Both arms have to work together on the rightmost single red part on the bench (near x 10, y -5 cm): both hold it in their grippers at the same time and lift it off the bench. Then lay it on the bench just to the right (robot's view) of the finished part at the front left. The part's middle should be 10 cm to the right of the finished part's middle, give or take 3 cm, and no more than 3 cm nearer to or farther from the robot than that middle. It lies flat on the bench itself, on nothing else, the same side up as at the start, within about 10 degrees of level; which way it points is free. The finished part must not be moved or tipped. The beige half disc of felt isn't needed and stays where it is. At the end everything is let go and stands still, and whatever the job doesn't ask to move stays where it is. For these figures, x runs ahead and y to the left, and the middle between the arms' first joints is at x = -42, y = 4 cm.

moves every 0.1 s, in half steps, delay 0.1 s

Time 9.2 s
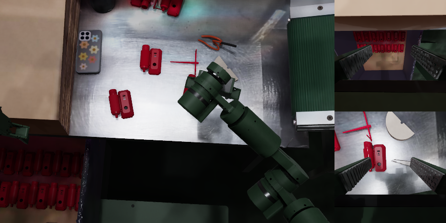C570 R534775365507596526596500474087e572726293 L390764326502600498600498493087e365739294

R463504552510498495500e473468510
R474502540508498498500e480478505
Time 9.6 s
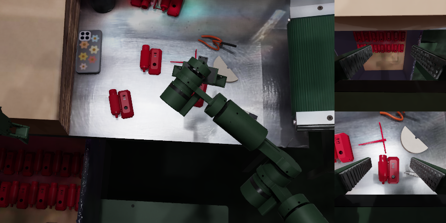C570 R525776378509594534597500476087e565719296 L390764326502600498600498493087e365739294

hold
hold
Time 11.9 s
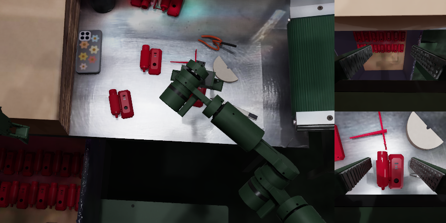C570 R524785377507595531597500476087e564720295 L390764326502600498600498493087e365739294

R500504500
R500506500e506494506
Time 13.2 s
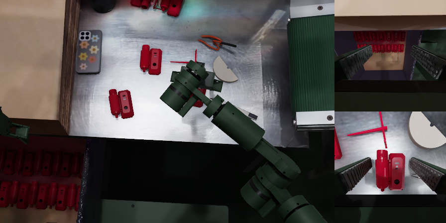C570 R524787377507595530597500477084e565720295 L390764326502600498600498493087e365739294

R500500500500500500489
R500500500500500500489
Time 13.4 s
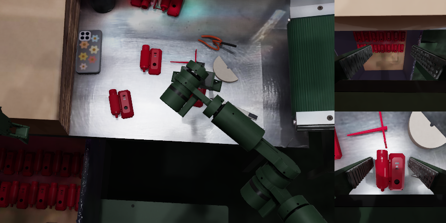C570 R524787377507595530597500477080e565720295 L390764326502600498600498493087e365739294

R500500500500500500489
R500500500500500500489
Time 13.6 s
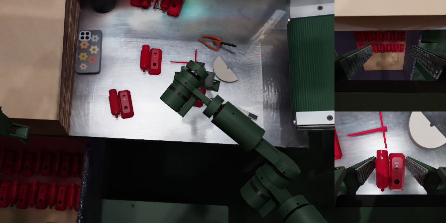C570 R524787377507595530597500477069e565720295 L390764326502600498600498493087e365739294

R500500500500500500495
R500500500500500500489
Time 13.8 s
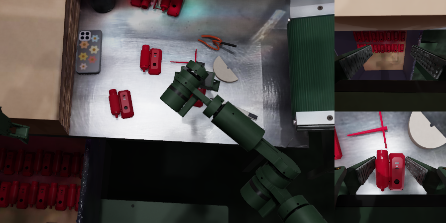C570 R524787377507595530597500477069e565720295 L390764326502600498600498493087e365739294

R500500500500500500495
R500500500500500500495
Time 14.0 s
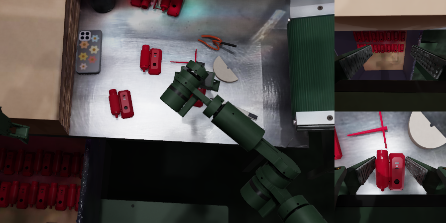C570 R524787377507595530597500477069e565720295 L390764326502600498600498493087e365739294

R500500500500512500495
R500500500500522500505
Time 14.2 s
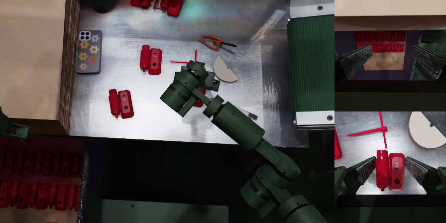C570 R524787377507595530597500477069e565720295 L390764326502600498600498493087e365739294

R500500500500524500500
R500500498500524500500
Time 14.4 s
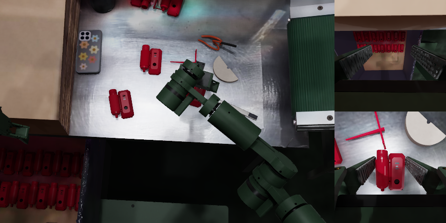C570 R524787378510595530594500466069e562717295 L390764326502600498600498493087e365739294

R500500498500514500500
hold
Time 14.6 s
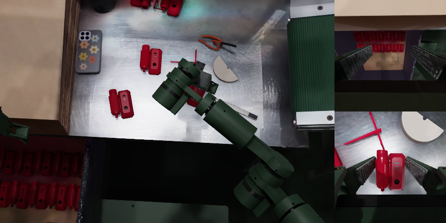C570 R524787377513595529591500459069e560716295 L390764326502600498600498493087e365739294

hold
hold
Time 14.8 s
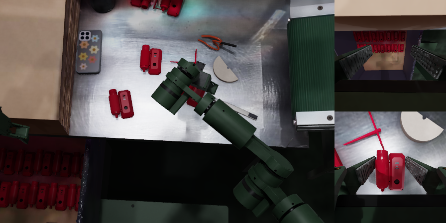C570 R524787377513595529591500459069e560715295 L390764326502600498600498493087e366739294

L524500501502502498500e514504503
L584498501506506492500e553512511
L648490497509510483500e597516516
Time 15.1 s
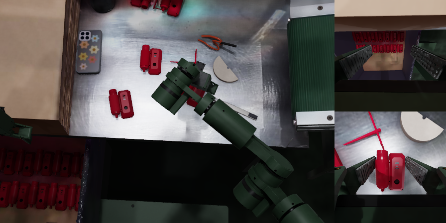C570 R524787377513595529591500459069e560715295 L395764326504600499600496492087e369739295

L690472489513514475500e625514516
L697454478514514471500e631504512
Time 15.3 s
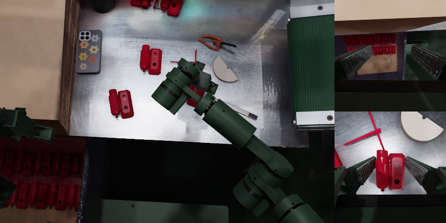C570 R524787377513595529591500459069e560715295 L408764326508600502599492489087e377741296

L665448472514512473500e613496505
L603460478509508481500e572494500
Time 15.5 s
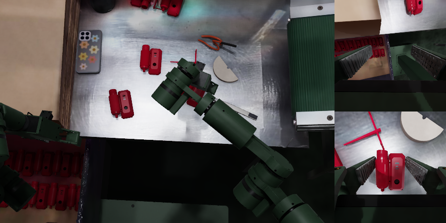C570 R524787377513595529591500458069e560715295 L433757323522597508596480482087e393741298

L538484492502502492500e526496500
L506498500
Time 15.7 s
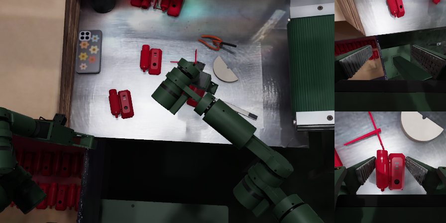C570 R524787377513595529591500458069e560715295 L442754321527596509595475479087e400740298

hold
hold
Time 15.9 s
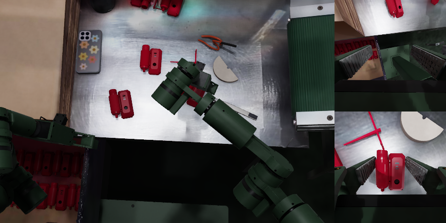C570 R524787377513595529591500458069e560715295 L442754321528596509594475479087e400740298

hold
L508500502e504500500
L529506508498498498500e510502497
L553514517498494496500e515504491
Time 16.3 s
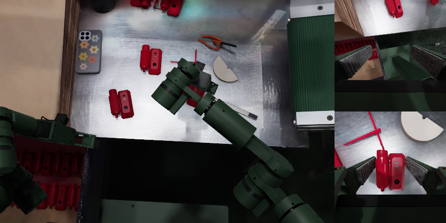C570 R524787377513595529591500458069e560715295 L444754321528596509594474480087e401740297

L574524526498492494500e523508487
L588532537500492494500e531508482
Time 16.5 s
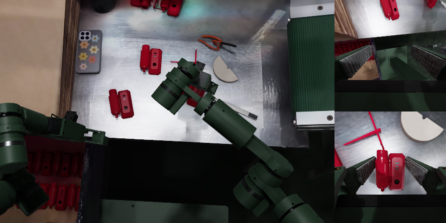C570 R524787377513595529591500458069e560715295 L451756324530595509594472483087e403741296

L599542548504490496500e537508480
L604550558508490498500e541508476
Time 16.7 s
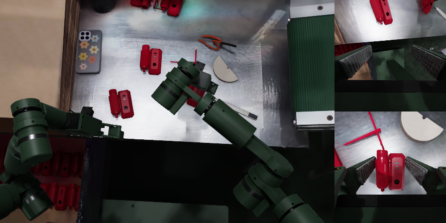C570 R524787377513595529591500458069e560715295 L462760329532594511594470486087e407742294

L602556564514492501500e542506473
L598558568522496505500e544504473
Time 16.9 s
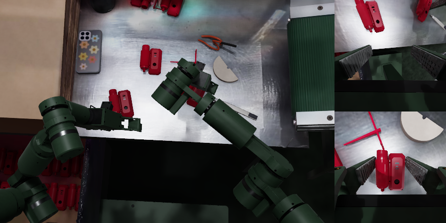C570 R524787377513595529591500458069e560715295 L474766336532593517595470488087e411743292

L592554571529502508500e544502471
L590548569533506510500e544500471
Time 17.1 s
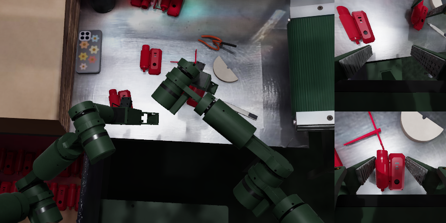C570 R524787377513595529591500458069e560715295 L482770342531592524595472487087e415743289

L588536561535510512500e542498473
L581526551535516512500e540496474
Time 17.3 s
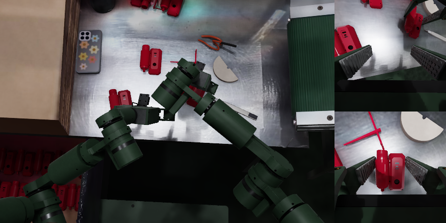C570 R524787377513595529591500458069e560715295 L495776352527588538596479480087e421743286

L579514541535518512500e534498474
L572506530533518512500e531496480
